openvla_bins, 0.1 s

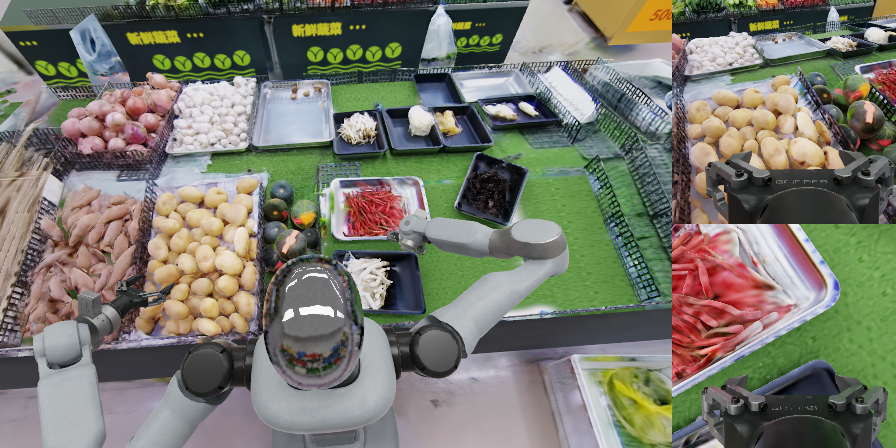R 265 86 1350, 10 24 97, 88 43 -20, 102. L -518 159 1027, 24 -36 90, 96 23 -16, 102. Camera 1237, -1 -53 -85

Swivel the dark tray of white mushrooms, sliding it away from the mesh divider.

125 129 127 128 128 127 255 128 128 128 128 128 128 255
